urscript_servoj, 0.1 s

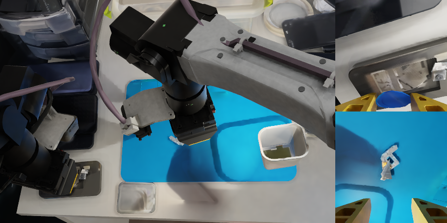R joints 54 134 118 -73 1 -55, 272 61 72, 2 2 -100, 94 33 3, 38. L joints -5 78 37 -51 1 7, 179 294 29, -4 -1 -100, -20 -98 2, 30. Camera -1 -2 702, 41 15 -90, 6 -99 -13
servoj([0.9457, 2.3317, 2.0606, -1.2760, 0.0127, -0.9621]) # right
rq_move(152) # right
servoj([-0.0864, 1.3686, 0.6440, -0.8946, 0.0193, 0.1191]) # left
rq_move(173) # left

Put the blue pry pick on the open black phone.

servoj([0.9530, 2.3446, 2.0072, -1.2401, 0.0152, -0.9895]) # right
rq_move(154) # right
servoj([-0.0740, 1.3489, 0.6437, -0.8891, 0.0072, 0.1389]) # left
rq_move(183) # left
